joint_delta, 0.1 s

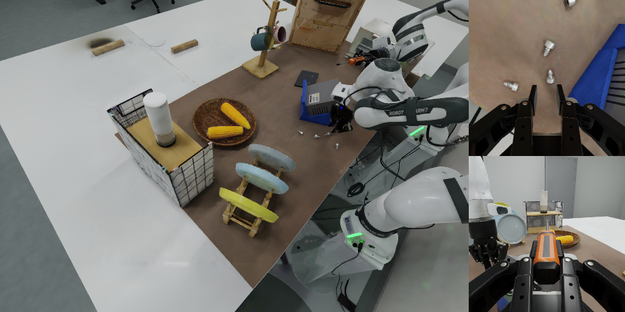R joints 21 -9 -9 -154 120 104 -151, 437 -55 239, 32 94 11, 95 -32 0, 25. L joints -21 -27 -12 -161 -17 141 -74, 332 181 72, 7 -13 -99, 84 -53 13, 30. Camera 254 958 743, 34 -44 -83, -72 -69 8

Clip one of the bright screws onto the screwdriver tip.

R500500500500500500500475 L504506492504496509500499
